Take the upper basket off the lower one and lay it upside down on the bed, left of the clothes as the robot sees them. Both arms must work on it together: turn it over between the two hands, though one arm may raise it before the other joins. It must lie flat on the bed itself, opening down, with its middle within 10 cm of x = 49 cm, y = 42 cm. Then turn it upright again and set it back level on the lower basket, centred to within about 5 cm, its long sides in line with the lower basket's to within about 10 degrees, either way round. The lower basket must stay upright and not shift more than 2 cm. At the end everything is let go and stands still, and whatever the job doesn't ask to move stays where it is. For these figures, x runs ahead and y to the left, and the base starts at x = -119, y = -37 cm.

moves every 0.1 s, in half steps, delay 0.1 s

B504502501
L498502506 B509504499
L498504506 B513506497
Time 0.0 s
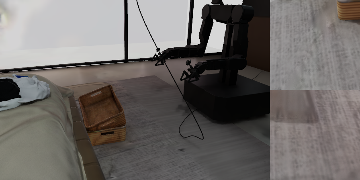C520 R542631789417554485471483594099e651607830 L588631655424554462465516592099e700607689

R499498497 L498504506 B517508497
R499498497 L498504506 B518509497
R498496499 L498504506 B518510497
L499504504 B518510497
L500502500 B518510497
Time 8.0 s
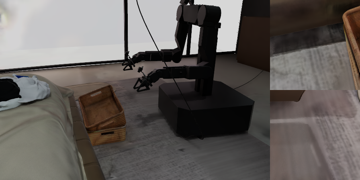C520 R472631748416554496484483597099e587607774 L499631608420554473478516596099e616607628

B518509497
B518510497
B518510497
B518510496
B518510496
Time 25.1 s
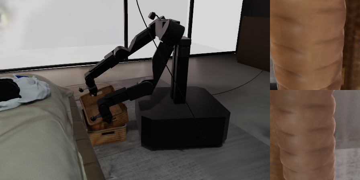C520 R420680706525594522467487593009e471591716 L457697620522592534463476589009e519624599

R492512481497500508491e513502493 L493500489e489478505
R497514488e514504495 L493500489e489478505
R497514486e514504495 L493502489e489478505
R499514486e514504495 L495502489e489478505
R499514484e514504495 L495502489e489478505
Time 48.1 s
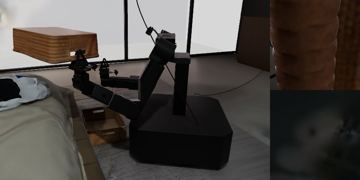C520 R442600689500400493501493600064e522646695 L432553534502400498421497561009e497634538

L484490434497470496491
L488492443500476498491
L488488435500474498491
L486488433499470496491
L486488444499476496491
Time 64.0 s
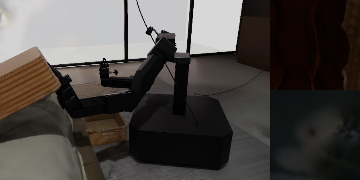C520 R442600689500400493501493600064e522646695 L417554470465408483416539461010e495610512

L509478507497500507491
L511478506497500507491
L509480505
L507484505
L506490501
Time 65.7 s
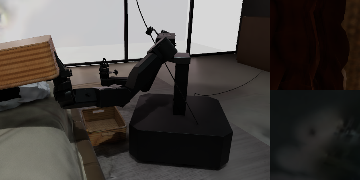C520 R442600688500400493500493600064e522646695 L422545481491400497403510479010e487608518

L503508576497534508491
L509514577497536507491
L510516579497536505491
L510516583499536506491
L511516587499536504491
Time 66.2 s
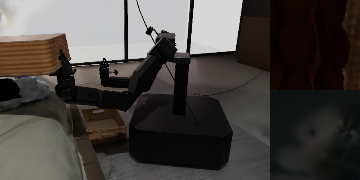C520 R442600689500400493501493600064e522646695 L425545498497400500400503508010e489617523

L509518586501536504491
L509520586500536502491
L508520584502536502491
L511520585500538502491
L504518554500524500491
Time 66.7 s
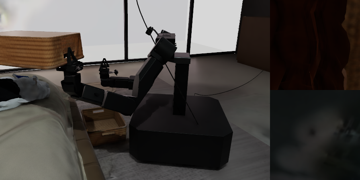C520 R442600689500400493501493600064e522646695 L428546514501400500406499534010e493624528

L504518554502522500491
L503522560504528499491
L503522550504524499491
L501524561502524498491
L503524564502530498491
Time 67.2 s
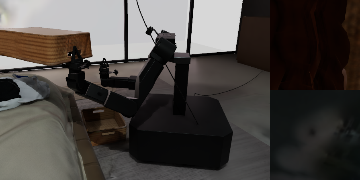C520 R442600689500400493501493600064e522646695 L430547527503400501414498550010e494629533

L505522548502522498491
L505522558502524498491
L502524566502530498491
L501524550504524497491
L501524559504524497491
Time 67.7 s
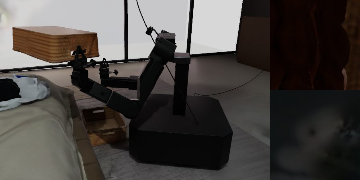C520 R442600689500400493501493600064e522646695 L433549541505400500427496568010e496633537

L501526564504528497491
L503524550504522497491
L503524558503526495491
L503528564503530495491
L503526550504522497491
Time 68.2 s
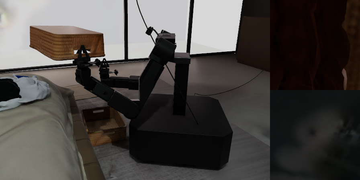C520 R442600689500400493501493600064e522646695 L436551553505400497442495581010e497636542

L503526558504526497491
L501528564503530495491
L502526552505522495491
L501526561503526495491
L502528566503530495491
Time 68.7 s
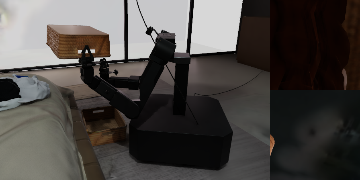C520 R442600689500400493501493600064e522646695 L437552564505400496457494590010e498639548

L501526550503522495491
L503528558503526495491
L501532564505530493491
L502528552505522493491
L503530560503526495491
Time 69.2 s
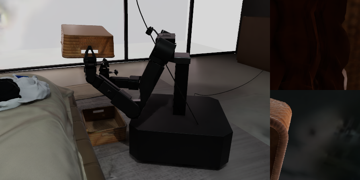C520 R442600689500400493500493600064e522646695 L440555577504400494476494597010e498641553

L504534566503530495491
L502530552505524493491
L503538560503524493491
L503544558503526495491
L498544555505524493491
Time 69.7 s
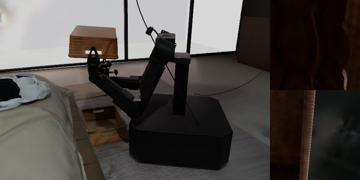C520 R442600689500400493500493600064e522646695 L443560590505400493497493600010e500643559

L492554540499514490491
L485560518496506488491
L479562509494502487491
L477556507494502489491
L481546509495502491491
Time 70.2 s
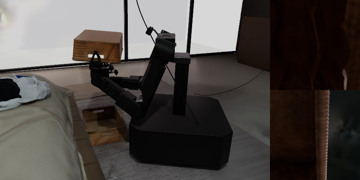C520 R442600689500400493501493600064e522646695 L444567593505400497501497600010e503645559

L483540507497502490491
L485542506497500490491
L483542509497500490491
L483542509497502490491
L485540508497502490491
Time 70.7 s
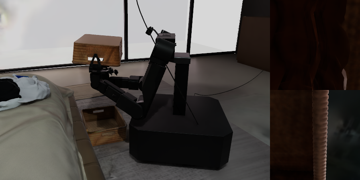C520 R442600689500400493501493600064e522646695 L444570593505400499501499600010e504645558

L485534508499502490491
L485530508501502490491
L487526508501502492491
L487524506501502492491
L487526506501502490491
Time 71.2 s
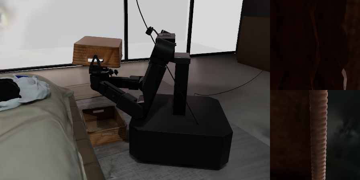C520 R442600689500400493501493600064e522646695 L443572593504400501501501600010e505645557

L487524508501502490491
L489520506501500494491
L493512505
L498504502
L500500500
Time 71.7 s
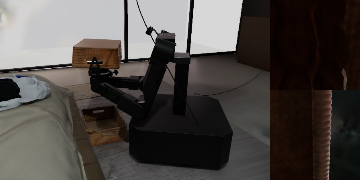C520 R442600689500400493501493600064e522646695 L442575594501400501501501600010e506646558

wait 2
R500474498
R499448496
R505432495
R510428497499500506500
R510438497499500504486
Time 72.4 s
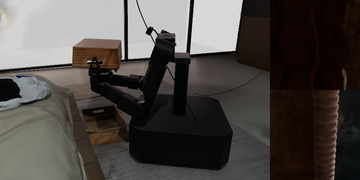C520 R440591688497400493501492600064e521645695 L442575594501400500502500600010e506646558

R510444499499500506486
R508450499499500506487
R506450499499500504495
R508468501499500504460
R508484501499500506460
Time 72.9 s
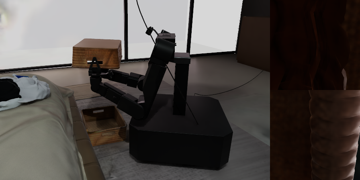C520 R441581687498400492501492600030e520645696 L442575594501400500502500600010e506646558

R504494501498500502469
R502496498500498502490
R503496495500498502492
R501496496500498502492
R501496496500500502492
R501496496
R502496498
R501498496
R502498498
R502498498
R501498496
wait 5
B498496504
B496492508
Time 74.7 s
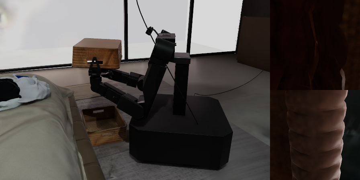C520 R441580689499400493501493600008e519645696 L442574594501400500501500600010e507646559

B495487511
B493483511
B493481512
B493480513
B493480513
B493480513
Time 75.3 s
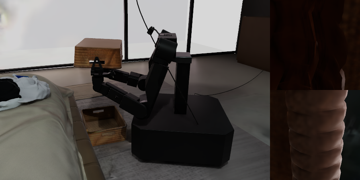C520 R442580689499400493499493600008e520645699 L446574595501400500498500600010e511646561

B493481513
B493481513
B493481513
B493480512
B493480513
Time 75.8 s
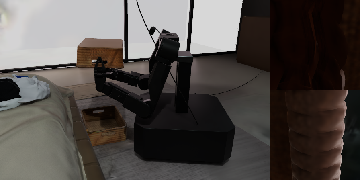C520 R443580690500400493495493600008e520645703 L450574596501400500495500600010e516646565

B493480513
B493480513
B493480513
B493481512
B493481512
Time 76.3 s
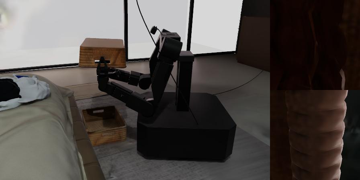C520 R443580692500400493492493599008e520645706 L453574598501400500492500600010e521646568

B493481513
B493481513
B493480513
B493480513
B493480513
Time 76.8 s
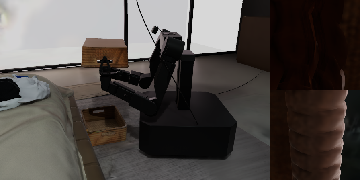C520 R444580693500400493489493599008e521645710 L457574599501400500488500599010e525646572

B493480512
B493480512
B493480513
B493481513
B493481513
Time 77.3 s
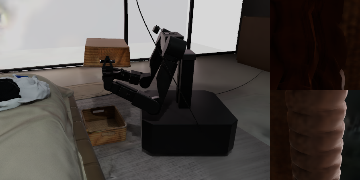C520 R445580694500400493485493599008e521645714 L461574601501400500485500599010e530646576

B493481513
B493481513
B493480513
B493480513
B493480513
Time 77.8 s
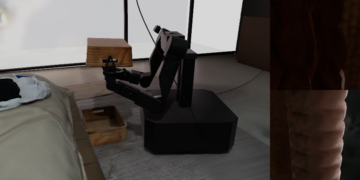C520 R445580695500400493482493598008e520645717 L464574602501400500482500598010e534646580

B493480512
B493480512
B493481512
B493481513
B493481513
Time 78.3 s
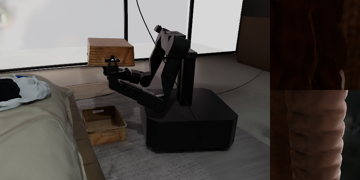C520 R446580696501400493479493598008e520645721 L468574605501400500479500598010e538646584

B493481513
B492480513
B492480513
B492480513
B493480513
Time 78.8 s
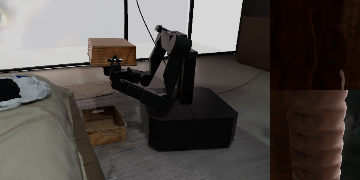C520 R446580697501400493476493597008e520645724 L471574606501400500476500597010e542646588

B493480513
B493481513
B493481513
B493481512
B493481512
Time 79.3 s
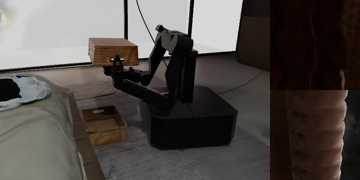C520 R447580699501400493473493596008e519645728 L475574608501400500472500596010e546646593

B493480513
B493480513
B492480513
B492480513
B492481513
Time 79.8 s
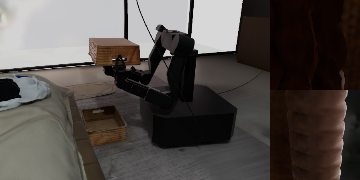C520 R447580700501400493470493595008e519645732 L478574611501400500469500595010e550646597

B493481512
B493481513
B493481513
B493480513
B493480513
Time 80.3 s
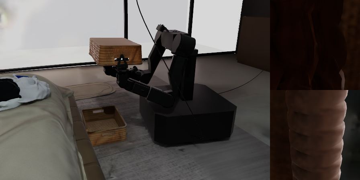C520 R447580701502400493467493594008e518645735 L481574613501400500467500594010e553646602

B493480513
B492480513
B492481513
B492481512
B493481512
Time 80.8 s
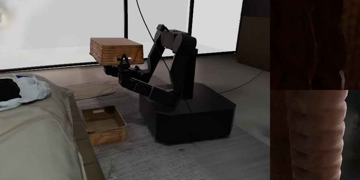C520 R448580702502400493464493593008e517645739 L484574615501400500463500593010e557646607

B493481512
B493480513
B493480513
B492480513
B492480513
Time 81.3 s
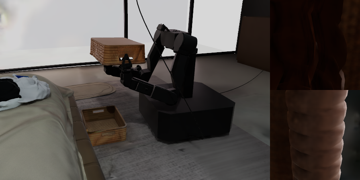C520 R448580704502400493461493592008e516645742 L487574618501400500461500592010e560646611

B492481513
B493481513
B493481513
B493481512
B493481512
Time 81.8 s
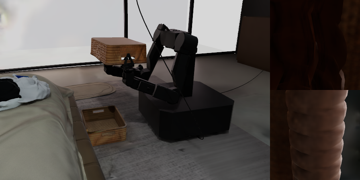C520 R448580705502400493458493590008e515645746 L490574620501400500457500591010e563646616

B492480512
B492480513
B492480513
B492480513
B493481513
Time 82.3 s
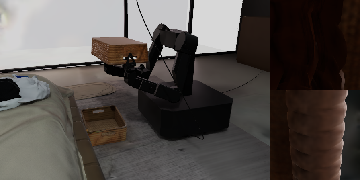C520 R449580706503400493455493589008e514645749 L493574623501400500455500589010e566646621

B493481513
B493481513
B493481513
B492481513
B492481512
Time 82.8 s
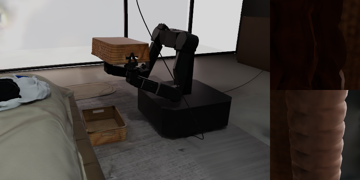C520 R449580708503400493452493587008e513645753 L496574626501400501451500587010e570646627

B492481512
B492480513
B493480513
B494485509
B496490505
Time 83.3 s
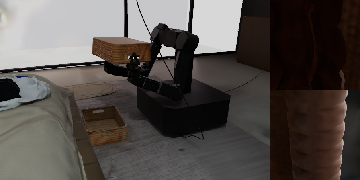C520 R449580709503400494449493586008e512645755 L499574629501400501449500586010e572646631

B497495503
hold
hold
hold
hold
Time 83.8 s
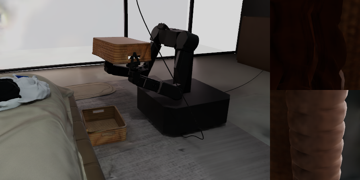C520 R448580709501400492449493586008e514646758 L498574629499400499449500586010e575647634

hold
R496520498508500486492 L493520497507500483491
R490540498517500470492 L483538495515502470491
R497558503521500466492 L487556499518502464491
R495564507521500466492 L487564501517502461491
R493554510522500468492 L486558503513504464491
R494548513522502470492 L485554504513504464491
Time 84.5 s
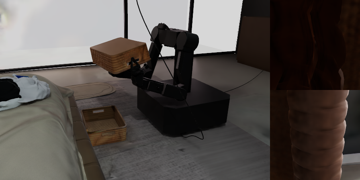C520 R446591707474406478447495585008e522649762 L494584625472405484448501586010e582649636

R496546515522502470492 L486554507513506464491
R495546517522502470492 L487556510511508463491
R493546517522502470492 L486558512514508462491
R493546517522502470492 L486556512513508464491
R492542518522502470492 L488554512515508465491
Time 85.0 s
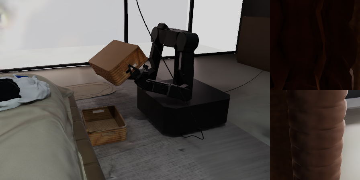C520 R443603705447423463446496584008e532651767 L489596623444422471451503587009e590650638

R491542520522502470492 L486554513515508465491
R492542518522502470492 L487554514514508467491
R490540518522502470492 L488552512516508468491
R490538518522502470492 L488550512517508466491
R490538518522502470492 L489550515516508468491
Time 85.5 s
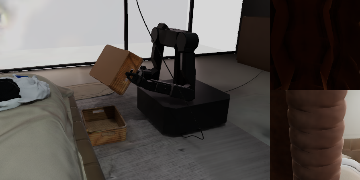C520 R441616705426454451446498584008e538652772 L484610621421453460453503588009e595650638

R491538520522504470492 L489548515516508468491
R489538519520504469492 L487548514518508468491
R489538519520504469492 L489546515518508468492
R488538519520504469492 L489546515518508468492
R487536520519504471492 L487542516517510470492
